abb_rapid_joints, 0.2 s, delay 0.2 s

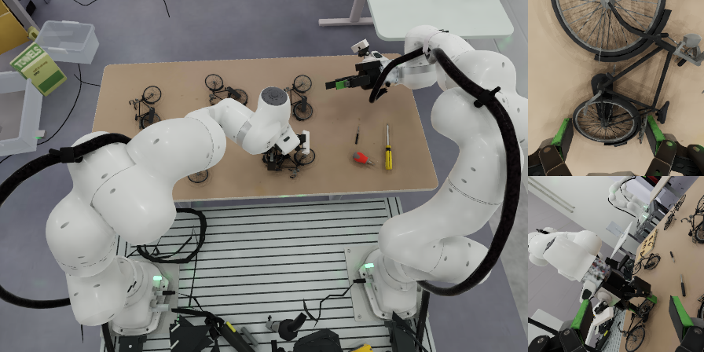R joints -22 33 13 -104 69 78 -85, 556 -246 165, -21 98 1, 63 15 -76, 81. L joints -69 21 21 -116 -11 135 54, 387 -47 5, 0 0 -100, -99 11 0, 76. Camera -143 4 1028, 41 -2 -91, -5 -100 0
T_ROB_R: MoveAbsJ [-22.0,32.9,13.0,-104.0,69.1,78.4,-85.2], vmax, fine, tool0;
T_ROB_R: g_MoveTo 81.2;
T_ROB_L: MoveAbsJ [-69.2,21.0,21.1,-115.9,-10.5,135.3,54.2], vmax, fine, tool0;
T_ROB_L: g_MoveTo 76.4;

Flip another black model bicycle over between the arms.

T_ROB_L: MoveAbsJ [-69.5,18.8,21.5,-115.5,-9.1,132.9,53.3], vmax, fine, tool0;
T_ROB_L: g_MoveTo 36.0;
